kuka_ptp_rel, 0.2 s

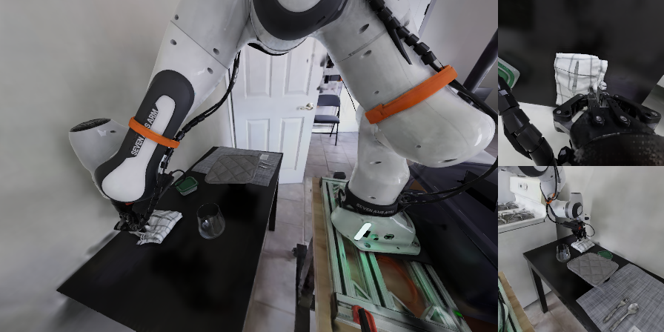R joints 12 39 7 -101 -12 146 15, 653 220 53, 10 2 -99, -20 98 0, 9. Camera 208 417 481, 28 -79 -54, -95 -31 -4

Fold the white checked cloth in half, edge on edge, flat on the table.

PTP_REL {A1 -0.43, A2 0.00, A3 0.46, A4 0.02, A5 -0.57, A6 -0.03, A7 0.39}
GRIP(0.0)
